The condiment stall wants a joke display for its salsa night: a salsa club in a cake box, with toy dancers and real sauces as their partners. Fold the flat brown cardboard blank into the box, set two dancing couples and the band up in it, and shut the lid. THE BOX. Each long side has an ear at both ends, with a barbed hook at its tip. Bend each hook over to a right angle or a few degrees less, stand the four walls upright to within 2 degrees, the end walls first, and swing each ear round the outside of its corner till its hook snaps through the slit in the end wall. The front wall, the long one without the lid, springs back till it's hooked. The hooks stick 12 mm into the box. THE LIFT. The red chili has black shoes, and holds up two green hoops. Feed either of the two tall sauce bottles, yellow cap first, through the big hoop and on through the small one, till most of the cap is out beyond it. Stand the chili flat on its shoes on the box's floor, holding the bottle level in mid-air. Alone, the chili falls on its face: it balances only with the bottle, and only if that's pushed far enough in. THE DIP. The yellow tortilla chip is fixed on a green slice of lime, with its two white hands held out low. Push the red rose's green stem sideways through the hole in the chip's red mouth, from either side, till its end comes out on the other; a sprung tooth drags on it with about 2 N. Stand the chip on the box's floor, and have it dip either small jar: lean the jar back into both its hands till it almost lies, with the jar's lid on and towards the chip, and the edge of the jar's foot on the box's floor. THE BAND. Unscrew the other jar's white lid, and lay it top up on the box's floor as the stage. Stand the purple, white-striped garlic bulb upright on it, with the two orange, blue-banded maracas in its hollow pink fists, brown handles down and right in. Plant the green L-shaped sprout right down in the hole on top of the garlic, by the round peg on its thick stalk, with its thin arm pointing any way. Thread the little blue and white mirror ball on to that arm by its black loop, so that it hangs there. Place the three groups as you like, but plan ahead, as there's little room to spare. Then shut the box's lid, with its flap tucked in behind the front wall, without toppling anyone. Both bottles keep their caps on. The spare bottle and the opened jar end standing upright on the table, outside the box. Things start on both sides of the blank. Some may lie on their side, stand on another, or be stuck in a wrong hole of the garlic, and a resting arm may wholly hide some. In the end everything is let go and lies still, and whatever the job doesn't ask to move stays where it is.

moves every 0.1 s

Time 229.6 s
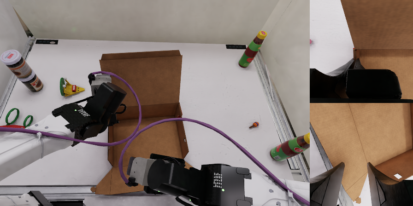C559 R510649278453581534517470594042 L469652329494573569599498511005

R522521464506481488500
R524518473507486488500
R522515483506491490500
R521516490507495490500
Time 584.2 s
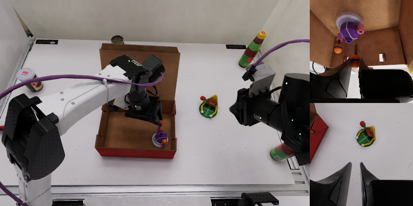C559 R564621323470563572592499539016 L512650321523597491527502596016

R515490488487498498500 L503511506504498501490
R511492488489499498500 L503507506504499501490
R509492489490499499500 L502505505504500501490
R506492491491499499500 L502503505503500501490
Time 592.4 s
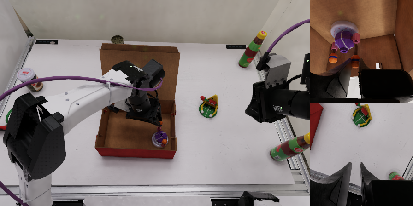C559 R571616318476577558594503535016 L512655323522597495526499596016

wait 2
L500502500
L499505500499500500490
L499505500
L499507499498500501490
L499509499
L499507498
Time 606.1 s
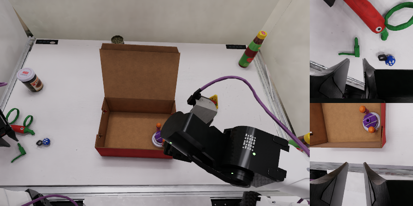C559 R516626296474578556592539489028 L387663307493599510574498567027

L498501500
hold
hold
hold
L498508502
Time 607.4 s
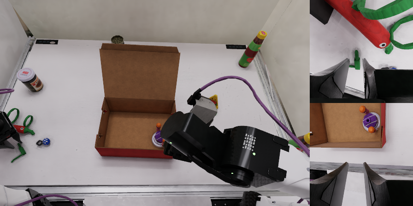C559 R516626296474578556592539489028 L386671308493599509574499567027

L500508502
L500509502
L499509502
L499507502
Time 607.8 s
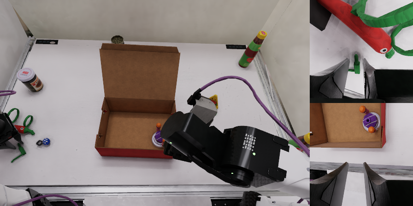C559 R516626296474578556592539489028 L386673309493599509574499567027

L500505501
L500502501
hold
hold
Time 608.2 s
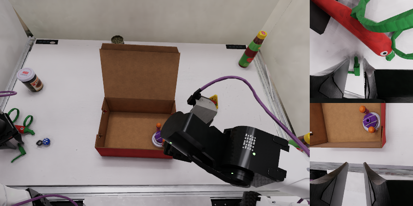C559 R516626296474578556592539489028 L385674309493599509574499567027

hold
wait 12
L501501500499500501474
L501501500499500501474
L500500500500500501484
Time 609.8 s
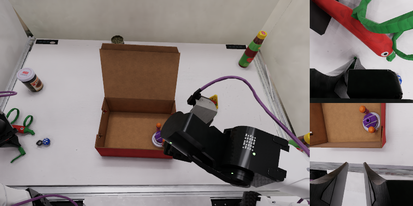C559 R516626296474578556592539489028 L385674309492599509574500568006

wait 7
L500490499
L500480499
L500475499
L500471500
L499474503
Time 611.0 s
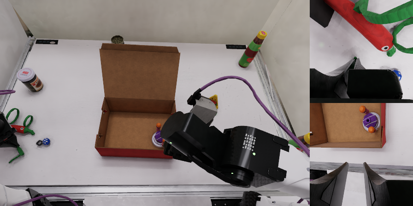C559 R516626296474578556592539489028 L385671308492599507574501568006

L499479503
L500485502
L500486502
L499487503
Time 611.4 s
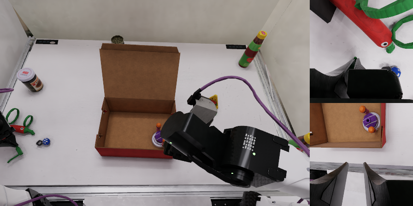C559 R516626296474578556592539489028 L386670308493599507574501568006

L499487503
L499486504
L499487504
L499487504
L498487504
L498486504
L499486504
L499487504
L498487504
L498487504
L498487504
L498487504
L498487504
L499487504
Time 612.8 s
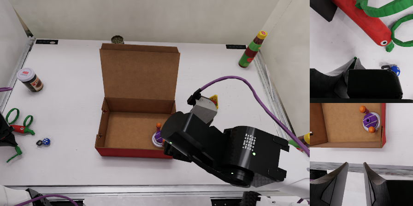C559 R516626296474578556592539489028 L385669308492599508574501568006

L500491503
L501496501
hold
hold
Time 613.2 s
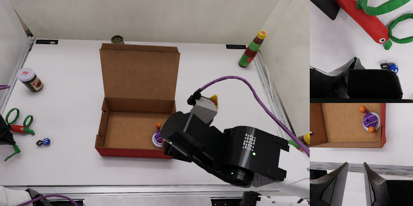C559 R516626296474578556592539489028 L385667308491599509574501568006

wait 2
L505484501502499498496
L508469501504499497496
L521451502512498494496
L534441503518497491496
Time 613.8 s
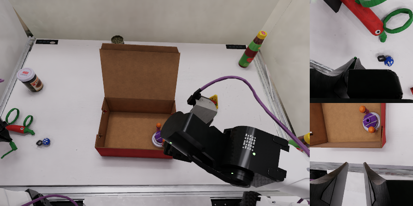C559 R516626296474578556592539489028 L387658309491599514573497568006

L547438503521496486496
L554438506521497483496
L557442510519498480496
L560444513517499479496
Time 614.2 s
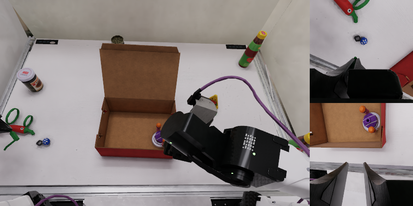C559 R516626296474578556592539489028 L399637311499593536570475567006

L562445515513500478496
L562445517511500478496
L563447517508501478496
L564449516506501477496
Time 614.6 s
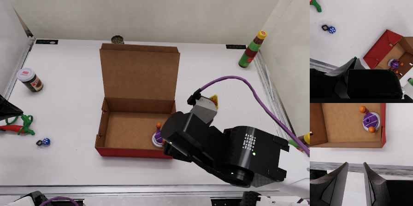C559 R516626296474578556592539489028 L415619317513587548567457560006

L566451515502501477496
L567453516500501476496
L562463514496501478496
L555475513492501479496
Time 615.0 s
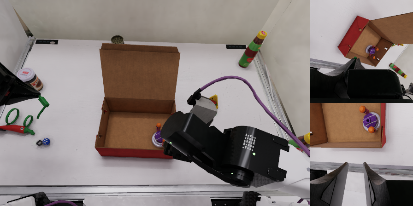C559 R516626296474578556592539489028 L433603321529581551561443555006

L549482511490500481496
L536489509492500485496
L538491507491501485496
L541491506490502485496
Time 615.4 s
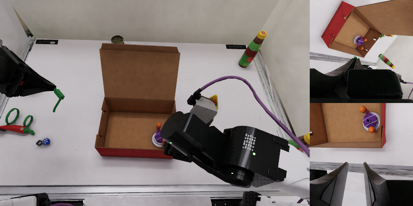C559 R516626296474578556592539489028 L444598323539580545555440558006

L549490508489503484496
L540493508490502486496
L540499505488502487496
L542502503486502487496
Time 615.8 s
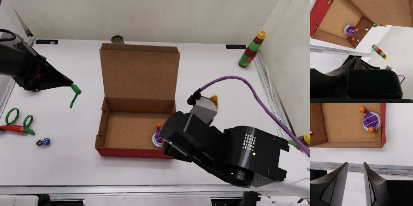C559 R516626296474578556592539489028 L456596324548579538551440562006

L550504501485504485496
L540504502488503488496
L538508501486502488496
L539512501485502488496
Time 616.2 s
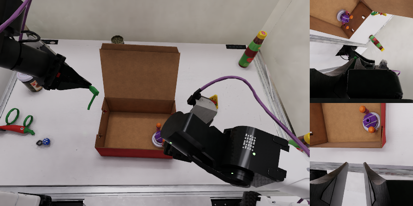C559 R516626296474578556592539489028 L467597323556578527548443567006

L546517499483504487496
L548524497482505487496
L547528496482504488496
L546529496482503488496
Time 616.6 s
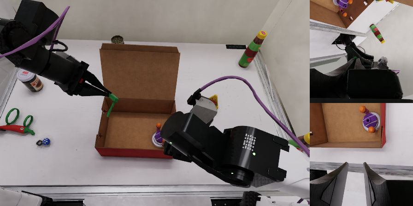C559 R516626296474578556592539489028 L479603319563576511547450573006

L535521499487502490496
L533523498487502490496
L532526496486502491496
L536534491484503491496
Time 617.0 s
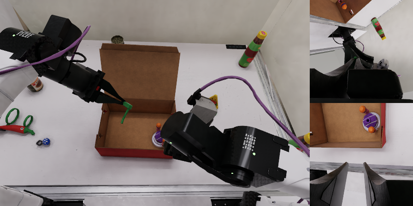C559 R516626296474578556592539489028 L487610317568574501546457578006

L531527493486503492496
L531528494487503492496
L531529494487503491496
L534535488484503491496
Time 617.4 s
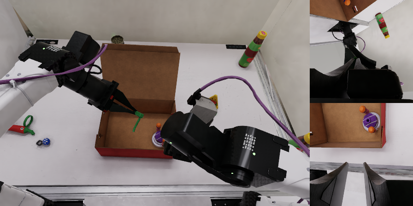C559 R516626296474578556592539489028 L495618314570571491546464581006

L529530490486503492496
L529529491486503492496
L530528491487503492496
L531533487485503492496
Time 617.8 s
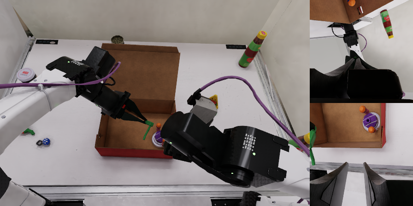C559 R516626296474578556592539489028 L502627311572567481547472583006

L527530487486503493496
L523526489487502493496
L520521492489501493496
L518520491489502493496
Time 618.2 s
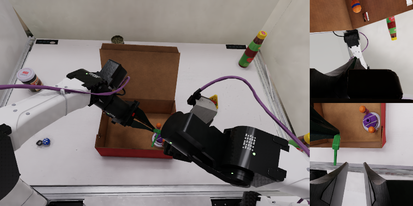C559 R516626296474578556592539489028 L508635308574563475548478585006

L516520490489502494496
L514517491490502495496
L511513491492502495496
L510512492492502496496
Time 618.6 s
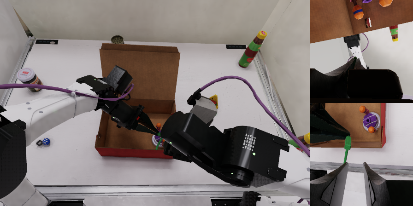C559 R516626296474578556592539489028 L511638306575560471548480585006

L509512491492502496496
L508514491492502496496
L508514490492502497496
L507513490492502497496
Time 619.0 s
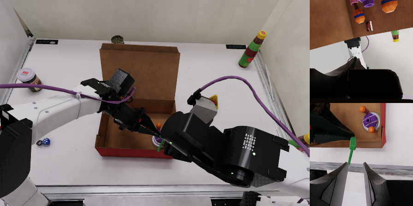C559 R516626296474578556592539489028 L512641306575559470549482585006

L506510492493502497496
L504508492493501497496
L503507493493501497496
L502506493493501497496
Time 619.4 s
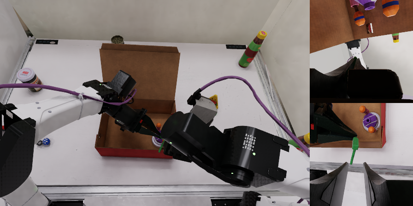C559 R516626296474578556592539489028 L513642305575558469549482586006

L502505493494501497496
L502505493494502497496
L502506493494502498496
L502505493494502498496
L502505493494502498496
L502505493494502498496
L502505493494502498496
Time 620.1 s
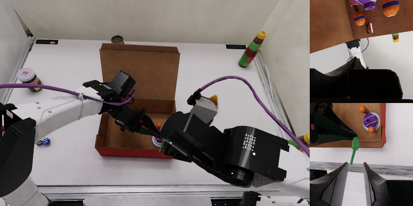C559 R516626296474578556592539489028 L513642305576558469549483586006

L502505493494502498496
L502505493495501498496
L501503494496501498496
L500501496
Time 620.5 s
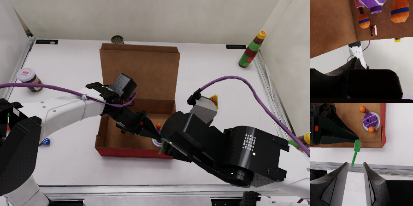C559 R516626296474578556592539489028 L513643304576555465549486586006

hold
hold
hold
hold
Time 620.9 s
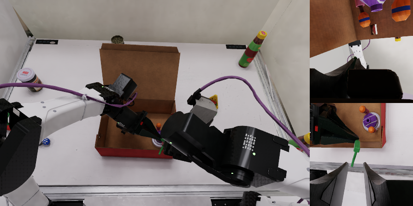C559 R516626296474578556592539489028 L514643304576555465550486586006

hold
hold
hold
hold
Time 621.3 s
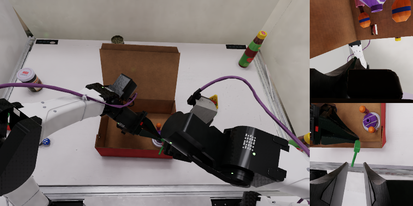C559 R516626296474578556592539489028 L514643303576554465549486586006

hold
R499506505
R498511510501501501500
R497512510
R497517510
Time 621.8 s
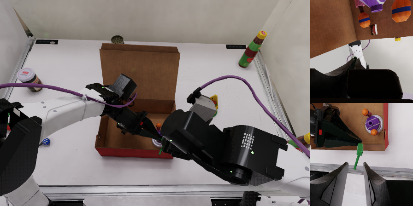C559 R515626298473577558590541488028 L514643303576554465549486586006

R498519509
R499519509500500498500
R500516506
R500515505
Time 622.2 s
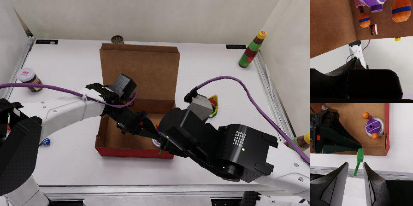C559 R514629300473577558590541488028 L514643303576554465549486586006

R500515505
R502516505
R502517505
R501517505
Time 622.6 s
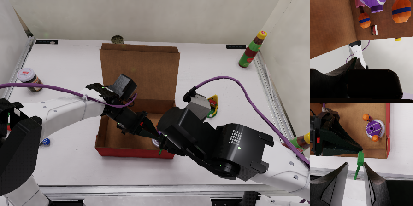C559 R513630301473576559590541488028 L514643303576554465549486586006

R501516504
R501514503
R500512502
R501510501
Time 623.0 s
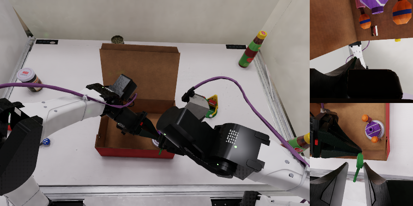C559 R513632302473577558591540488028 L514643303576554465549486586006

R501510501
R501510501
R502510501
R501510501
R502509501
R502507500
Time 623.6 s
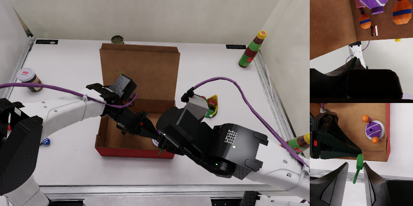C559 R513632302473577559591541488028 L514643303576554465549486586006

R502507500
R502507500
R502507500
R503507500
R503506499
R503506499
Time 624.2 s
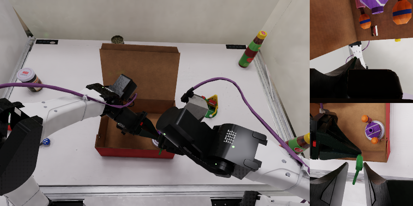C559 R513633302473577558591541488028 L514643303576554465549486586006

R502504499
R502504499
R503505499
R502505499
R502505499
R503505499
R503505499
R503505499
R503505499
R503505499
R503504499
R502503499
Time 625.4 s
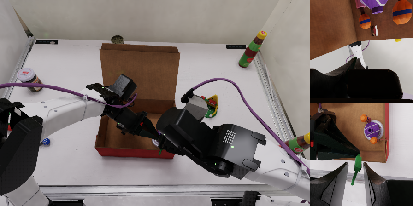C559 R513634302474577558591540488028 L514643303576554465549486586006

hold
hold
hold
R501500499500500500472
R501500500500500500472
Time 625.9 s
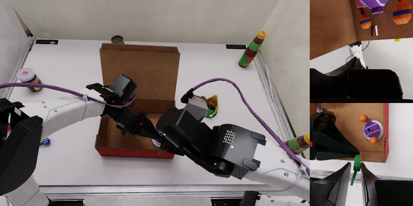C559 R514634302474577558591539488015 L513643303576554465549486586006

R500500500500500500482
R498499500500500501490
R498498500500500501490
R498498500500500501490
R498499500
R498498500
R498498500
R498498500
R498498500
R498498500
R498498500
R498499500
R498498500
R498499500
R498498500
R498499500
R499499500
R498499500
R498499500
R498499500
R498499500
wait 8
L501499501500500500514
L501499501500500500512
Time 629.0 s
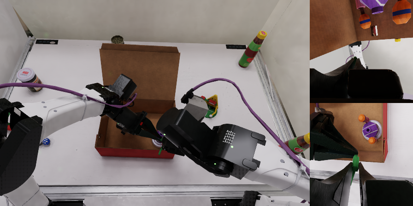C559 R513635302474577558591539488011 L514643304576554465549486586011

L501499501500500500510
R501498500 L499503498
R502498499 L499505498
R502498499 L499505498
R502499499 L492500501
R501498499 L486496505
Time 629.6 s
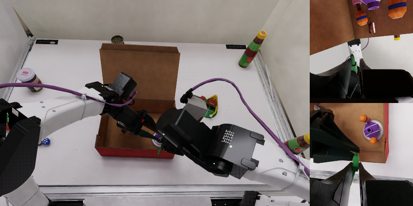C559 R513634302474577558591540489011 L514642304576555466549485586017

R502498499 L476489509
R503499500 L469482512
R506501498 L469482511
R506502498 L472487506
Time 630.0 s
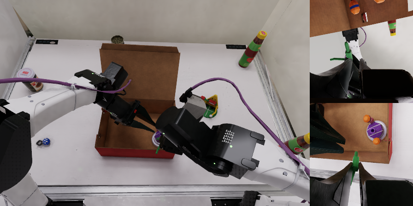C559 R512634303472576558590542489011 L508635310578554469548482586017

R507502498 L480498496496502502500
R507502498 L486505492495502502500
R507502498 L491507493496501502500
R507502498 L492507496496501502500
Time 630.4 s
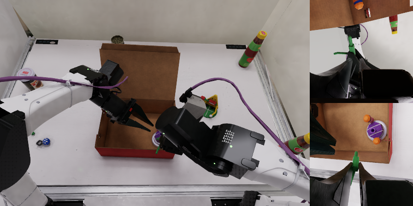C559 R512634303472576558590542489011 L505634309577555467549483585017

R507502498 L493507497497500501500
R506502498 L493507497497500501500
R505501499 L493508498497500501500
R504500500 L493508498497500501500
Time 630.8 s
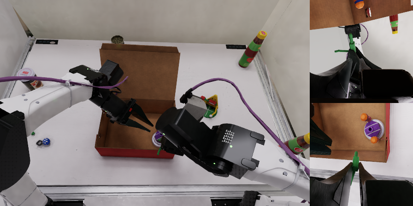C559 R513634302473578557591540489011 L505633309577555467549483585017

R503499501 L493508498497500501500
R503499501 L493508498497500501500
R502499501 L493508498497500501500
R502499501 L494508498497500502500
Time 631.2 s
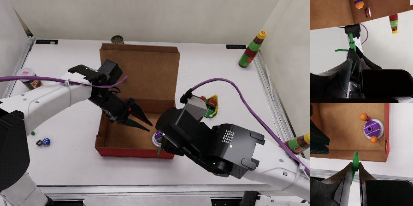C559 R513635302473578557591540489011 L504633309577554467549482585017

R502499501 L496508497496500502500
R502499501 L498507496497500502500
R502499501 L498507497497500502500
R502499501 L499507497497500502500
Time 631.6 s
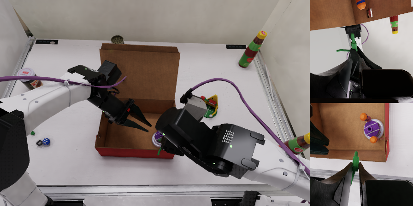C559 R513635302473578557591540489011 L504634309577554466549483585017

R502498501 L499506498
R502499501 L499506498
R502499501 L499506498
R502498502 L499506498
R502498502 L499506498
R501498501 L499506499
R501498501 L499506499
R501498501 L500505499
R501498502 L500505500
R501498502 L500505500505502501500
R501498502 L500504500511503501500
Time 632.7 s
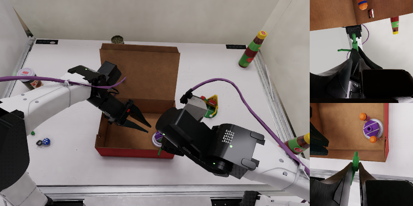C559 R513635302474578557591539488011 L504634308577554466550484585017

R501499502499503497490 L499504501518504501500
R500501501496506494490 L498503502525505502500
R500502505492510491490 L497500505530506503500
R501502510489514488490 L496500507533506503500
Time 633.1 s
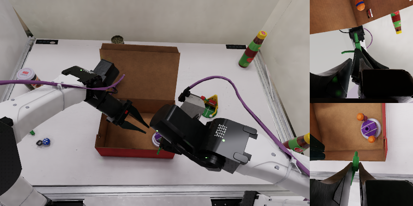C559 R512635303480582554592534483011 L502633308576560473552470580017

R504504513487516487490 L496501508534506504500
R507504514486518487490 L495503507534507505500
R511506517485519487490 L494501508534507506500
R511507518483519488490 L493499510534507507500
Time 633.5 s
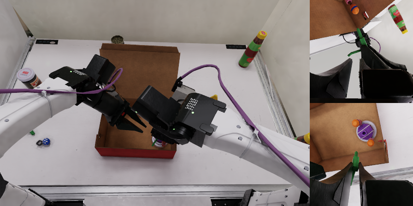C559 R511636309498589546591520465011 L500631308573567486557451566017

R510511517482518489490 L490498511534507507500
R509514515480517491490 L489497512534507508500
R508520508482514493490 L485496513533508509500
R506524503484512496490 L483495515533507510500
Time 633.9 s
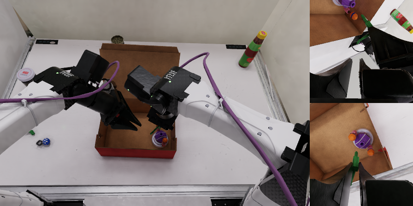C559 R512640317512594533586507449011 L496629309569572500564439547017

R505524496488508498490 L480494516533508511500
R503520494492505499490 L477491516533507512500
R502514495495503500490 L472489517533507513500
R502512495495502499490 L470488516532507514500
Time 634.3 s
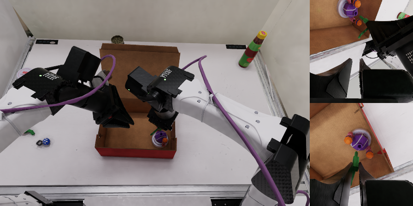C559 R513644317514595527584503445011 L490626309564576514572435523017

R503510495495501499490 L465487518531506515500
R502509496496501499490 L461487519531506517500
R503509496496501499490 L456486520530506518500
R503509496496501499490 L453484520530506519500
